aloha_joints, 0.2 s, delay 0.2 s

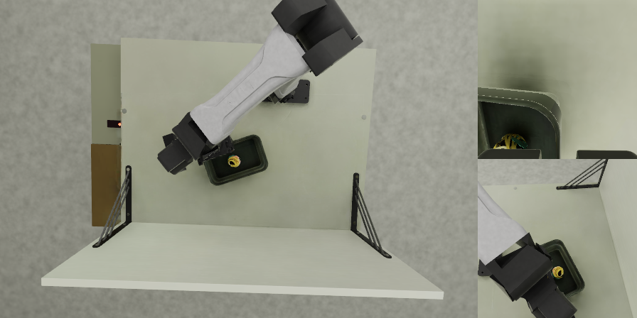R joints -51 84 55 -58 -10 19, 163 -130 71, 16 9 -98, -92 -35 -18, 3. Camera 154 -112 717, 8 1 -100, -4 100 1
[-0.885, 1.473, 0.956, -1.018, -0.179, 0.327, 0.04]

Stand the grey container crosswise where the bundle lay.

[-1.102, 1.563, 1.017, -0.989, -0.179, 0.325, 0.00]
